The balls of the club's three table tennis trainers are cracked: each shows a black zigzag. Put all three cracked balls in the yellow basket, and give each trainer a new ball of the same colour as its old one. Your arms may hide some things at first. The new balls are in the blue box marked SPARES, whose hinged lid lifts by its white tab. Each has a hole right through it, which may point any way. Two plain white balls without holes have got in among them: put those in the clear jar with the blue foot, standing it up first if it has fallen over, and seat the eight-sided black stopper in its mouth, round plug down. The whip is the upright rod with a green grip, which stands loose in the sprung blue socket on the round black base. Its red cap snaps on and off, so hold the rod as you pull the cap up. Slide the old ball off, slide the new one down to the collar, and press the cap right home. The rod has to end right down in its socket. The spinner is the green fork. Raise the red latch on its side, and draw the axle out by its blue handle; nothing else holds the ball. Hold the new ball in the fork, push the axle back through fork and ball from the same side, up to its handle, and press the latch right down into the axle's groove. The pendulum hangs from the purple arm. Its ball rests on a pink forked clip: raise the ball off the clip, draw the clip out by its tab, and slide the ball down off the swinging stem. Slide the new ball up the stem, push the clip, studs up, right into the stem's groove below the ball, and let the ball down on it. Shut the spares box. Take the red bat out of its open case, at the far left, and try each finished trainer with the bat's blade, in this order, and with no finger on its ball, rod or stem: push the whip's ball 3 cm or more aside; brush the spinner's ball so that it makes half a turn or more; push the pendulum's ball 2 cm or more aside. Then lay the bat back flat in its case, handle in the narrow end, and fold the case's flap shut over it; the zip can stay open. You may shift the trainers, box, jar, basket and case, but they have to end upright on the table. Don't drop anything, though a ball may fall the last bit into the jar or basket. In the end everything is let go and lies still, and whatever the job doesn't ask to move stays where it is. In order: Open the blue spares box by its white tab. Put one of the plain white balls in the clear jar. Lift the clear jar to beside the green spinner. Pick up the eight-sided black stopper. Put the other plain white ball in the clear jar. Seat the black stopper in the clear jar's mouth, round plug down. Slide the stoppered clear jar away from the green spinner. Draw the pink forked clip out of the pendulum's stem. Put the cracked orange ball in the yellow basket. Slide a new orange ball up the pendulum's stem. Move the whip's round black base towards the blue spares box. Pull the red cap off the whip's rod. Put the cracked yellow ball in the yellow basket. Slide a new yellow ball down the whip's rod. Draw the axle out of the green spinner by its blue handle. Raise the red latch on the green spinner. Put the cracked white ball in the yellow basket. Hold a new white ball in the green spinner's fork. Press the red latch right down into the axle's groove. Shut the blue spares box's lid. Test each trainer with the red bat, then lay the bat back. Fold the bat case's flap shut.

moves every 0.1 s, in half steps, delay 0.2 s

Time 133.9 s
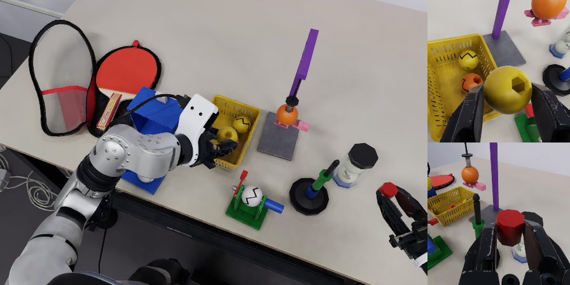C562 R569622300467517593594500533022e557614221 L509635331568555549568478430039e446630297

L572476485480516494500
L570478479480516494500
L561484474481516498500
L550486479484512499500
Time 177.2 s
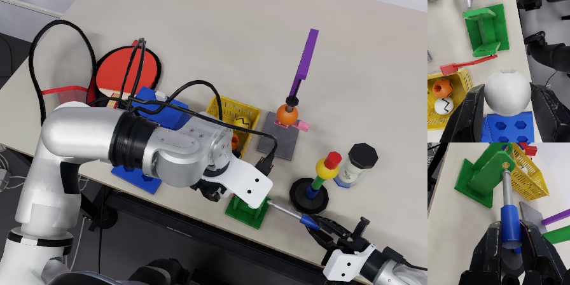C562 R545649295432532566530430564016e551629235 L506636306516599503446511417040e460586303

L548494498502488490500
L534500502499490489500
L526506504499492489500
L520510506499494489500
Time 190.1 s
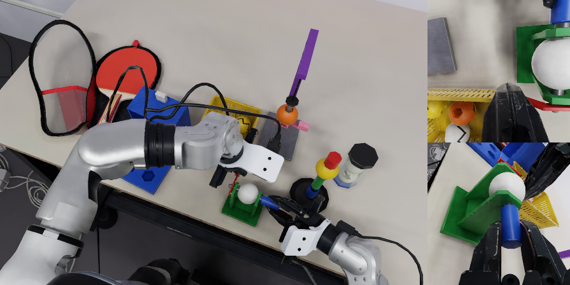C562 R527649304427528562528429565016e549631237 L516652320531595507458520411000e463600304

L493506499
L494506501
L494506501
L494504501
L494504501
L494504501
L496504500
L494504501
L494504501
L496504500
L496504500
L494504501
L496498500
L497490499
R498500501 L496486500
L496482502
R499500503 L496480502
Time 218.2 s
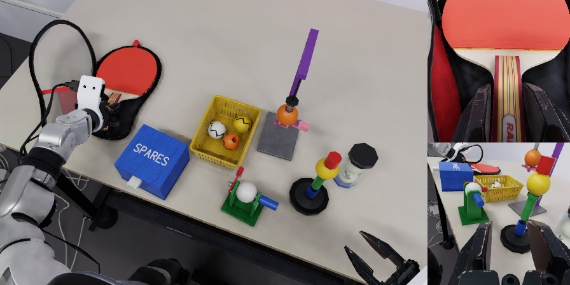C562 R558634283439511578577483562031e555619216 L439666370516561578598500480028e425625292

hold
R505498491498502501500 L501486497
R510496484497506503500 L503470497
R518490472496508506500 L510446493500502500490
R523484468499510507500 L512426497504504500490
R524484465499510507500 L525414488508514499490
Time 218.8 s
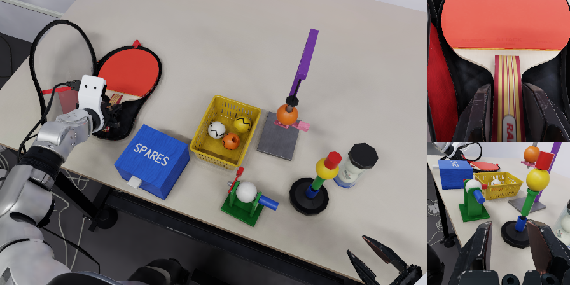C562 R560635280441513580578485560031e555618214 L440664368517565575598499479028e424624292

R523484468499510507500 L539414480508520499490
R516486477501508506500 L534430482508518499490
R514486483500506504500 L541436479508522499490
R510488484502504504500 L541436475508526499490
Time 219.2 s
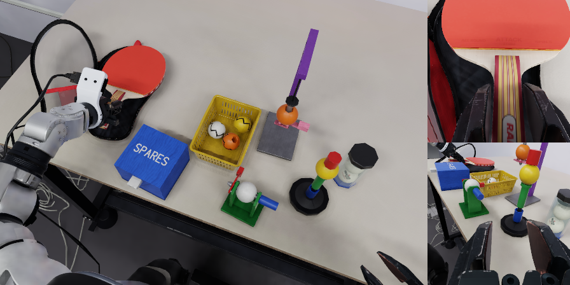C562 R564633274446513583583490555031e554615210 L446654364524565572595500468028e420620291

R510490484501504502500 L543436474508526499490
R507496490 L546434470508528499490
R505496498 L549434467508528499490
R504498498 L547432472510526498490
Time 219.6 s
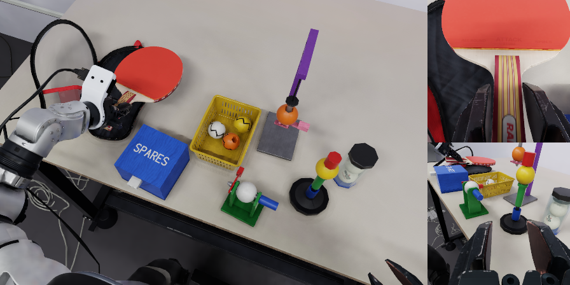C562 R565632272447512584584491554031e554614209 L453648358535566567588501453028e418617290

L548438465507528497490
L549442458507530497490
L542448461507528497490
L543456454508528494490
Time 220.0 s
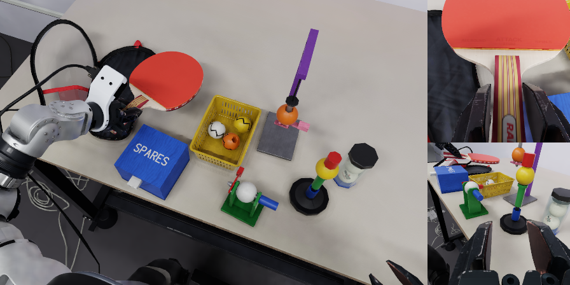C562 R565632272447512584584491554031e554614209 L461641350546567559578501438028e416614290

L540464449508528494490
L538466448508526494490
L541466446508528494490
L540468442508528494490
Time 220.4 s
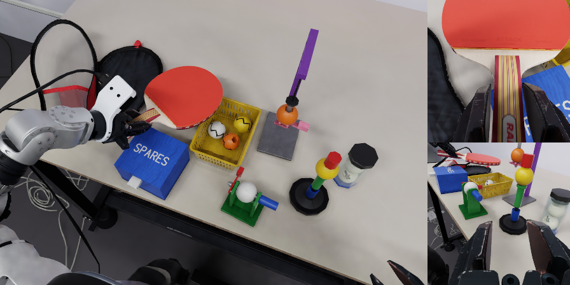C562 R565632272447511584584491554031e554614209 L468639339556567549566500425028e414612289

L539470445506528493490
L541470444506528493490
L542470442506528493490
L539474445506526495490
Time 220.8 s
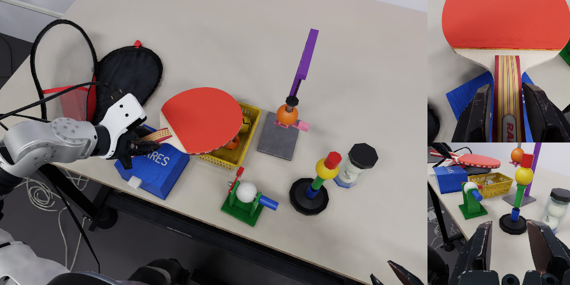C562 R565632272447511584584491554031e554614209 L475637328564566538551499414028e413611287

L542476443506528495490
L547478444506530493490
L545482449504528494490
L551492453503526492490
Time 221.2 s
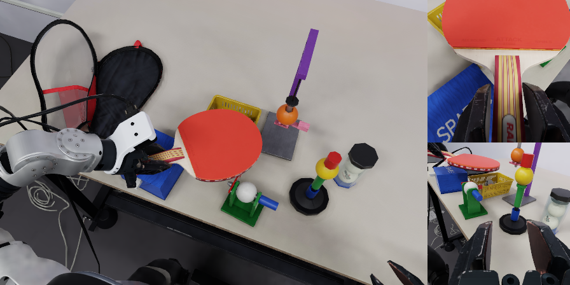C562 R565632272447511584584491554031e554614209 L482635317571565526534499406028e414611288

L562496457503526492490
L560498464502524490490
L559498480501518493490
L559500491502514495490
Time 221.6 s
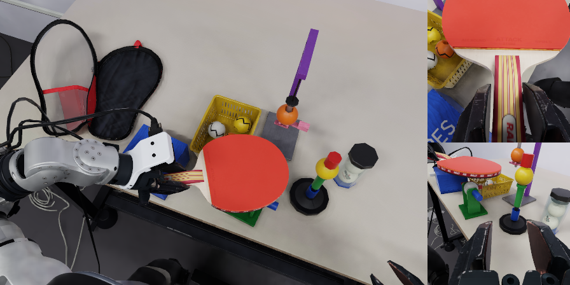C562 R565632272447511584584491554031e554614209 L492635307577563511516498401028e419614293

L546496499502508495490
L538498516
L538494525503494497490
L536488521504494494490
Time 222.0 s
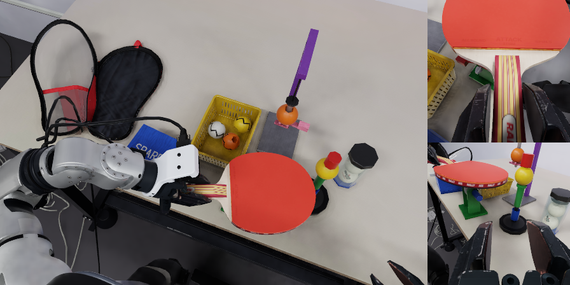C562 R565632272447511584584491554031e554614209 L500637304577563504507498400028e427617297

L530490522503494497490
L527490521503494497490
L531486519502496495490
L524488520504494494490
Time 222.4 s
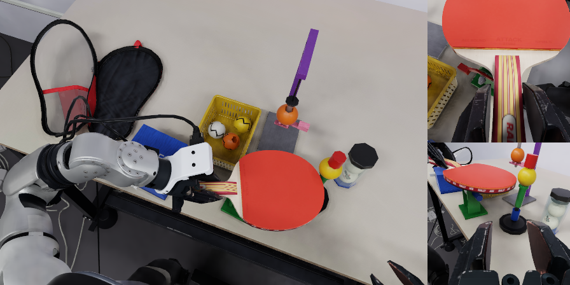C562 R565632272447511584584491554031e554614209 L506637305577563504506498400028e432617300

L519486518504494494490
L519484518503494492490
L521484517503496492490
L524484518503496492490
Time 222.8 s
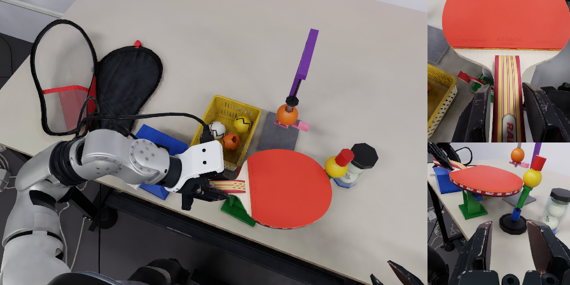C562 R565632272447511584584491554031e554614209 L508637306577564504507497400028e435618301

L524482518503496492490
L517480514503496492490
L513480514505494491490
L510480513505494491490
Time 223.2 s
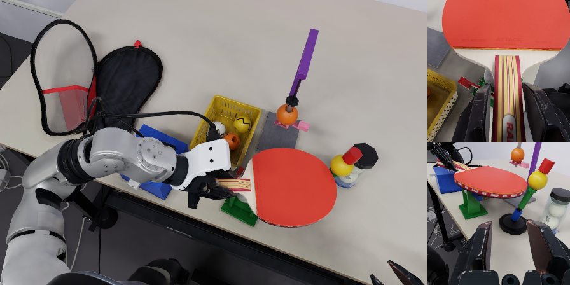C562 R565632272447511584584491554031e554614209 L511638307577564504507497400028e437618302

L509480511503496492490
L509480509503498492490
L509480509503498492490
L506484508503496492490
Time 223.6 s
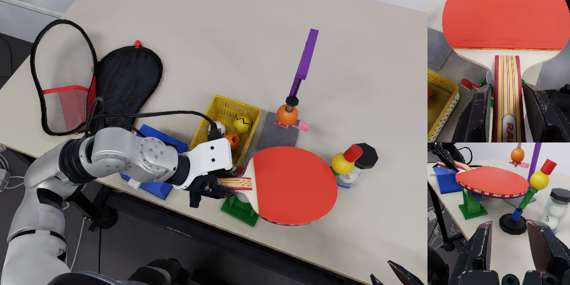C562 R565632272447511584584491554031e554614209 L511638308577564505508498400028e438618302

L506486508502496495490
L502490505
L502496499
hold
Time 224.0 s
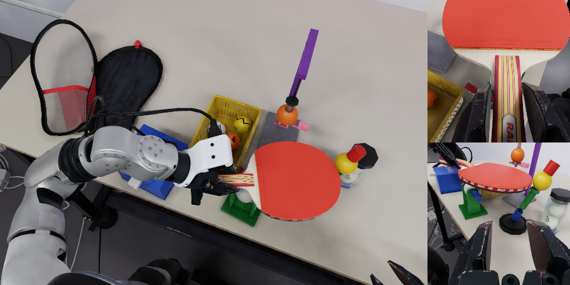C562 R565632272447511584584491554031e554614209 L512635309578562507510499400028e438617302

hold
hold
hold
L488500497500502500490
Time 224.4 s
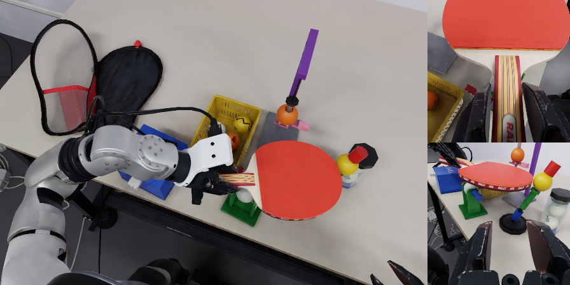C562 R565632272447511584584491554031e554614209 L512635309578562507510499400028e437617302

L475500494500506500490
L457500489501508502490
L450500486501510502490
L439502482502512504490
L437500478502514504490
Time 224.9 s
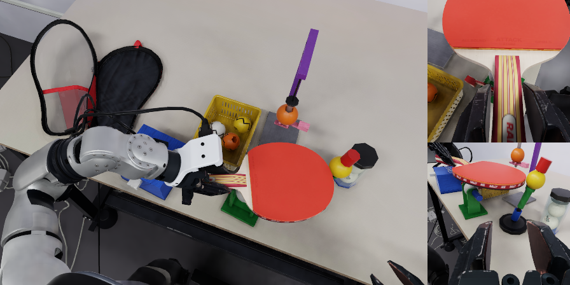C562 R565632272447511584584491554031e554614209 L505635308578562505507498400028e431616300

L431502474502520505490
L426502472501526506490
L450502481502520504490
L459504483502522504490
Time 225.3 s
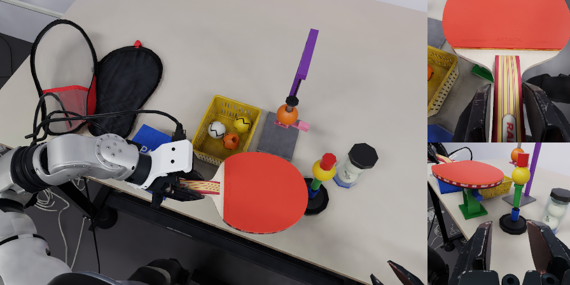C562 R565632272447511584584491554031e554614209 L493636304576565497498497400028e421613295

L463510482502526505490
L462528489501520508490
L479536492501512506490
L489540496499506503490
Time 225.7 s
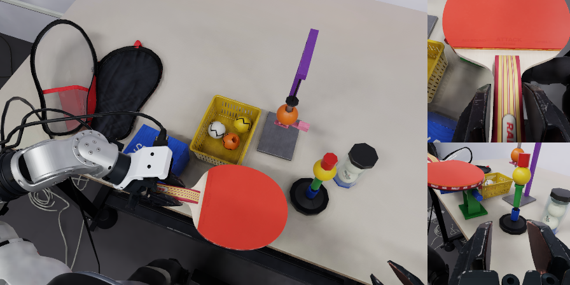C562 R565632272447511584584491554031e554614209 L486637301574566488485499401028e415610290

L493540499
L500530509
L505520520
L512516536498498505490
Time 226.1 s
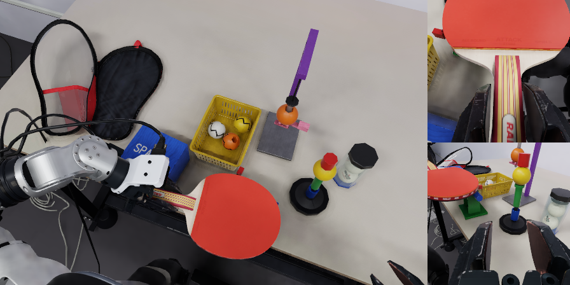C562 R565632272447511584584491554031e554614209 L486642301574566486481500402028e415612289

L514516546496498506490
L518518553494498507490
L515520557494496507490
L516518559496496506490
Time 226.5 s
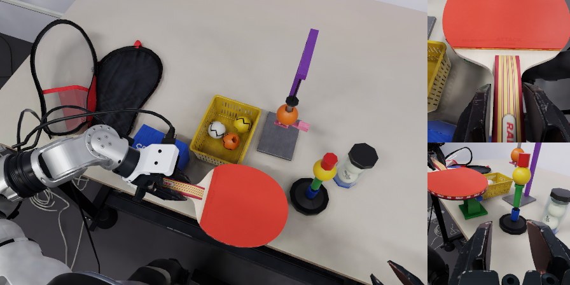C562 R565632272447511584584491554031e554614209 L491642308574565485481500402028e420614293

L515516557498498505490
L507516541499498507490
L504516533497498508490
L502516530497498508490
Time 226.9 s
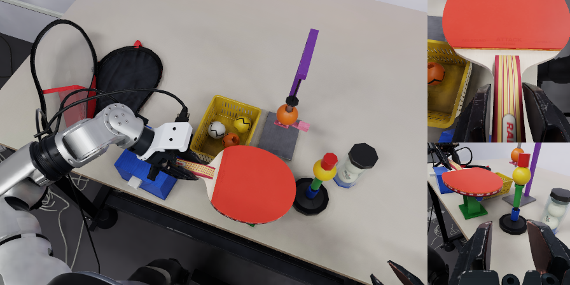C562 R565632272447511584584491554031e554614209 L495642318575565486481500402028e426615298

L505516531496496506490
L501516526498496505490
L497516517498496505490
L496516515499498507490
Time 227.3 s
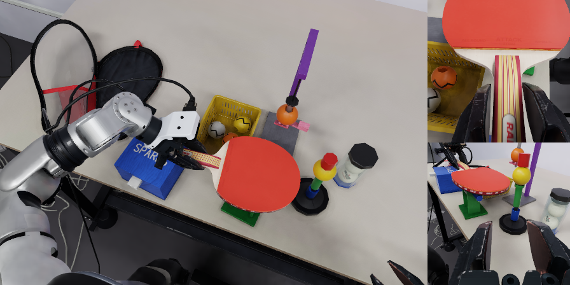C562 R565632272447511584584491554031e554614209 L497642322575565485481499402028e431615300

L496516515499498507490
L498516519499496507490
L498516519499496507490
L497516517497496508490
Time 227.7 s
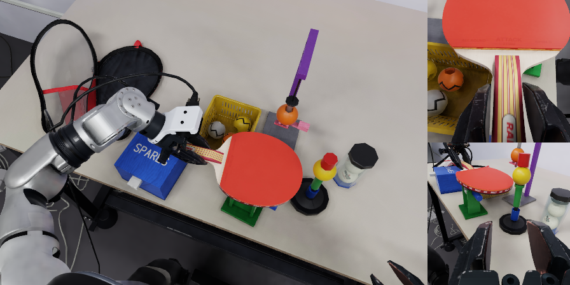C562 R565632272447511584584491554031e554614209 L498642324575565485481500402028e433615301

L494516511497498508490
L492514506499498507490
L490514502499498507490
L492514501499496507490
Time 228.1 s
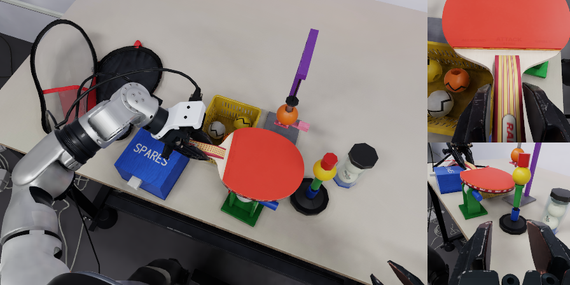C562 R565632272447511584584491554031e554614209 L499643326575565485481499402028e435615302

L492514501499496507490
L490514502499498507490
L492512501
L494508501
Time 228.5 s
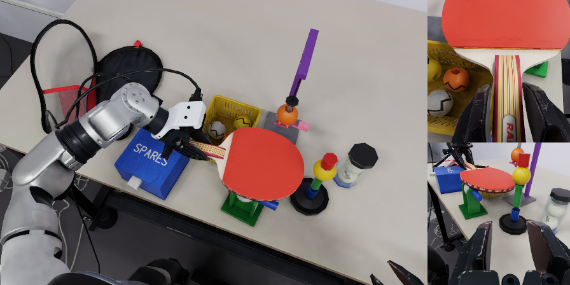C562 R565632272447511584584491554031e554614209 L499643326574566485481499402028e435615302

L496504500
hold
hold
hold
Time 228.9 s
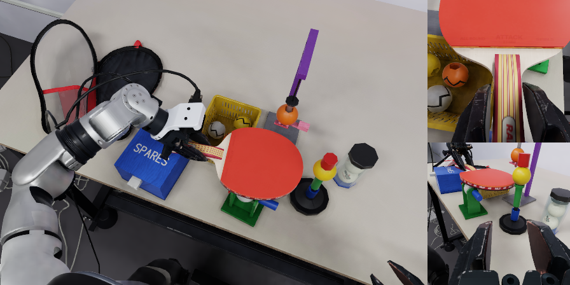C562 R565632272447511584584491554031e554614209 L498645327573567485482498402028e435615302

hold
L487488500
L472478502
L446458496501496497490
L433440489503496492490
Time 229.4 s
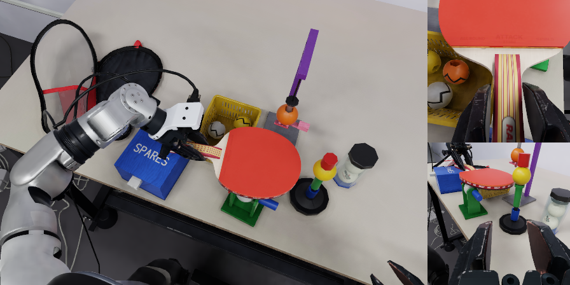C562 R565632272447511584584491554031e554614209 L495644328571569487484498401028e432614300

L437418482507488486490
L454408477509484481490
L478426495505478487490
L495450513500478491490
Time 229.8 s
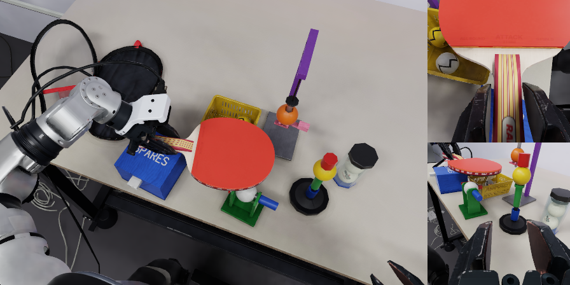C562 R565632272447511584584491554031e554614209 L483637327573569494491500400028e423610297

L504470524498480495490
L500482520497486497490
L502486519497488497490
L504490518497492497490
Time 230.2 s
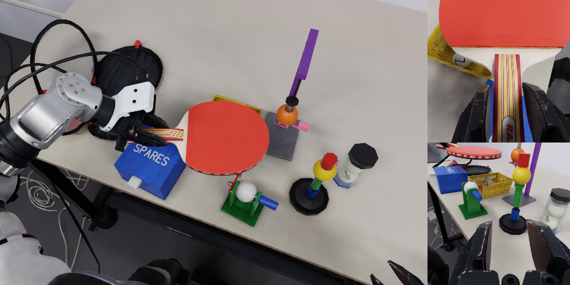C562 R565632272447511584584491554031e554614209 L480630328574567503503501400028e420607294

L504496518497492499490
L502496519497492499490
L504496518497492499490
L504494518497492499490
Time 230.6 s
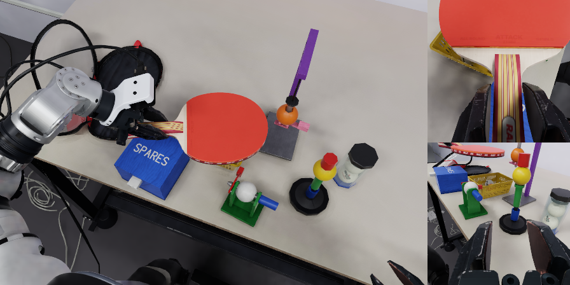C562 R565632272447511584584491554031e554614209 L480630331573568507510499400028e421606296

L505494511
L504494505
L505494502
L507492501
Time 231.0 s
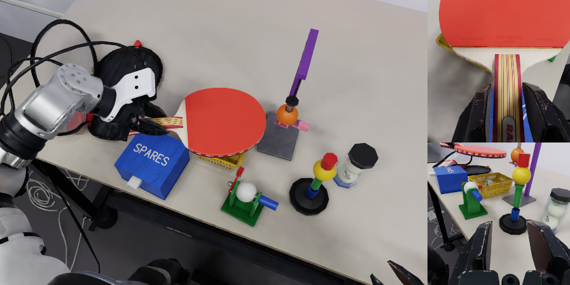C562 R565632272447511584584491554031e554614209 L479630333572569508514498401028e422606297

L507492501
L504492500
L504492500
L503494501
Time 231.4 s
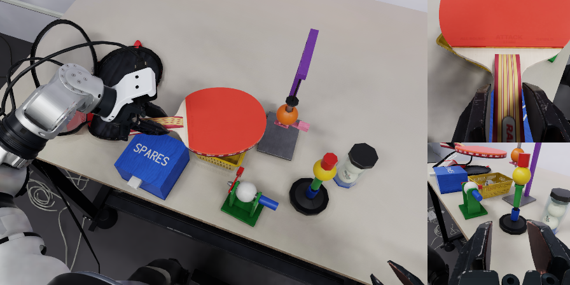C562 R565632272447511584584491554031e554614209 L480630334572569509514498401028e422606297

L503496501
hold
hold
hold
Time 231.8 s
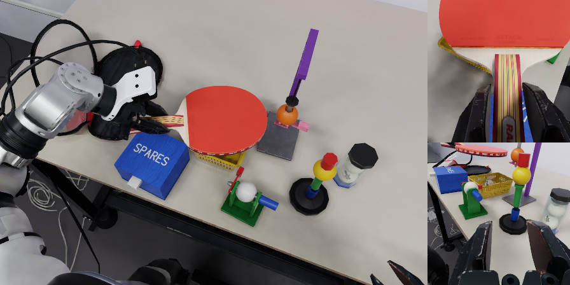C562 R565632272447511584584491554031e554614209 L480629334573568509514498401028e423606297

hold
L511498499
L518498501
L530500504
L533504505
L524508504
L518508505
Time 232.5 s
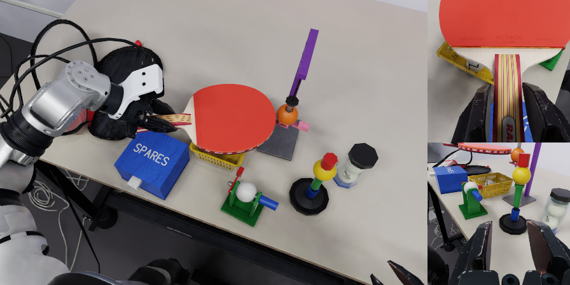C562 R565632272447511584584491554031e554614209 L486628334574567508512498401028e425606299

L516506506
L518504505
L515506504
L508506503
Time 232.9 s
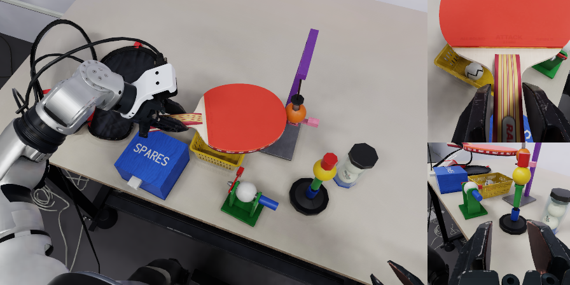C562 R565632272447511584584491554031e554614209 L489628334574567508513497401028e429607301

L508506503
L511504504
L515504504
L508504503
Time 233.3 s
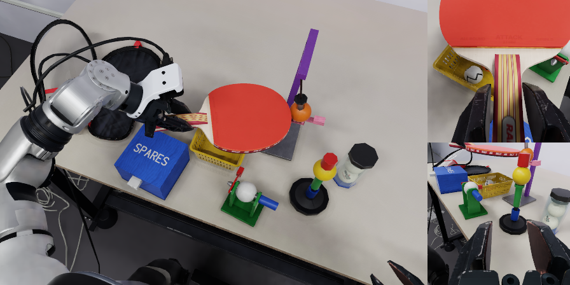C562 R565632272447511584584491554031e554614209 L491628335574567508513497401028e431607302

L502504504
L499504503
L499504503
L498504501
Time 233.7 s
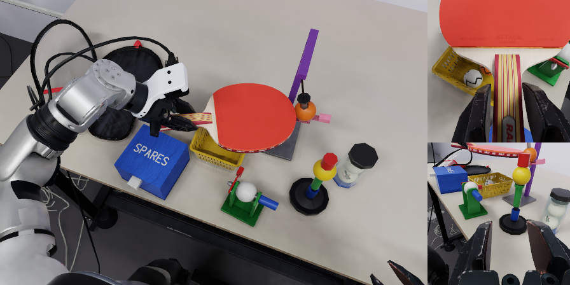C562 R565632272447511584584491554031e554614209 L493628335574567508514497401028e432607302

L498504501
hold
hold
hold
hold
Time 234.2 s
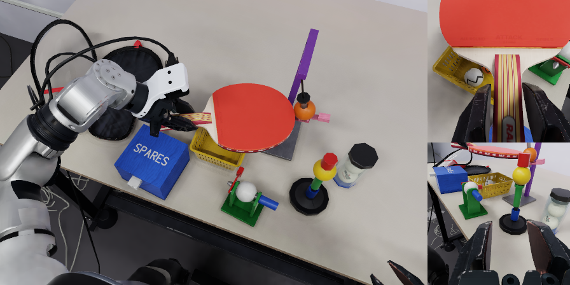C562 R565632272447511584584491554031e554614209 L492629335573568509514498401028e432607302

hold
L488500499502492499490
L473500499502484499490
L454500497499474498490
L446496496499468498490
L438504508499466498490
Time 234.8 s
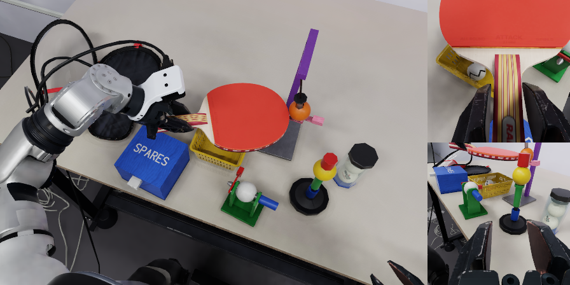C562 R565632272447511584584491554031e554614209 L488630335571569515522499403028e429608300

L434512524501466497490
L452510524503476497490
L456512533503478497490
L455516540503478497490
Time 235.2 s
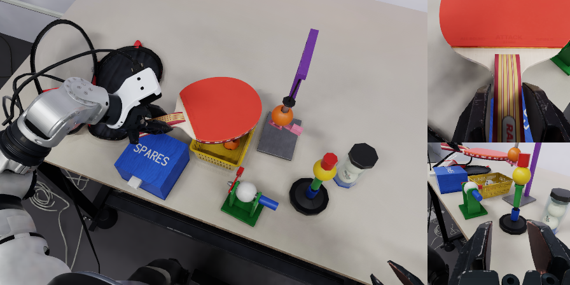C562 R565632272447511584584491554031e554614209 L477633338565570529541498409028e423610296

L442526551501474497490
L434530558502464499490
L436528558504460498490
L453518541504470498490
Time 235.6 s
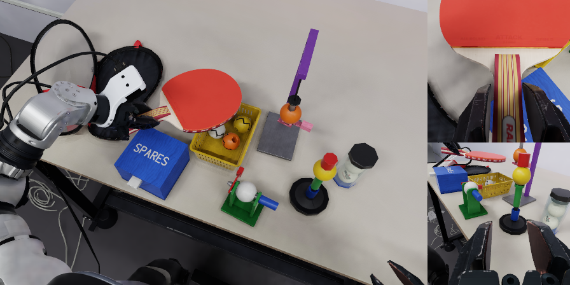C562 R565632272447511584584491554031e554614209 L470638344562569537553498415028e420612294

L456516538502468499490
L455518540502462499490
L445528547500452500490
L439532545499450498490
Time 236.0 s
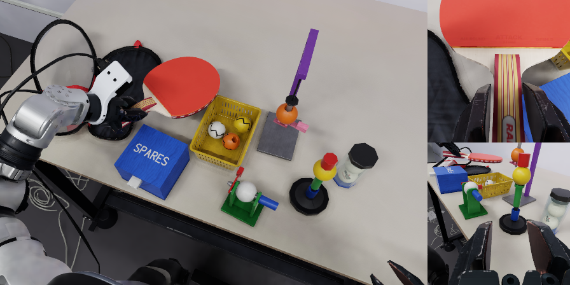C562 R565632272447511584584491554031e554614209 L462641352553569550569499428028e420615293

L440528547499452498490
L437528546500450500490
L437530546500450500490
L436530547503450501490
